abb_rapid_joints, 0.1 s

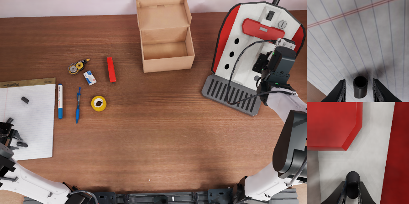R joints -15 103 54 16 9 5, 468 -400 127, 77 -37 -52, -43 -90 0, 13. L joints 53 122 82 -66 6 -22, 207 501 20, -6 -27 -96, 97 -23 0, 29. Camera 18 25 913, 35 -1 -94, -3 -100 0
T_ROB_R: MoveAbsJ [-15.2,102.9,54.5,16.4,9.3,5.4], vmax, fine, tool0;
T_ROB_R: g_MoveTo 12.8;
T_ROB_L: MoveAbsJ [53.1,121.6,82.4,-65.5,5.8,-22.1], vmax, fine, tool0;
T_ROB_L: g_MoveTo 28.6;

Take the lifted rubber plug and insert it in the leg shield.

T_ROB_R: MoveAbsJ [-15.5,103.6,55.6,15.1,8.2,5.2], vmax, fine, tool0;
T_ROB_R: g_MoveTo 0.0;
T_ROB_L: g_MoveTo 27.6;
